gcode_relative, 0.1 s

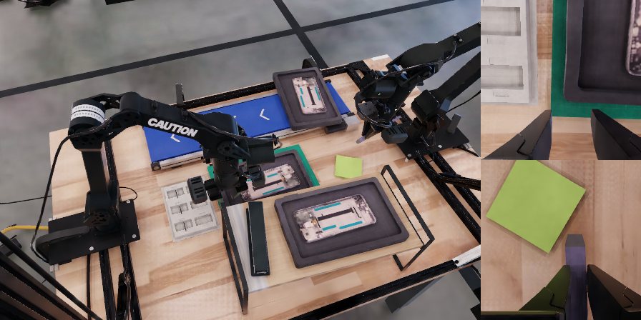R 12 -277 95, 1 25 -97, 100 0 1, 9. L -58 157 91, 0 1 -100, 0 -100 -1, 23. Camera -526 279 894, 57 -19 -80, -32 -95 0

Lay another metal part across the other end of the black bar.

T1 G91 G1 X0.0 Y0.0 Z0.0 A0.0 B0.0 C0.0 S0.0
T2 G91 G1 X-0.4 Y18.5 Z-4.4 A0.0 B0.0 C-0.3 S23.7
